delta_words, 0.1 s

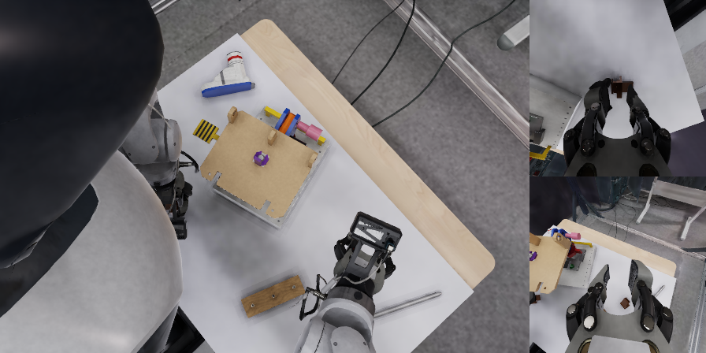R 184 866 142, 36 47 80, 91 1 -41, 34. L -198 1075 231, 1 97 -25, -100 0 -5, 25. Camera 1115, 0 96 26, 100 0 0

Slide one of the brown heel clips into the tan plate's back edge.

R right 0 tipaway 0 open 1 L down 6 near 2 close 25
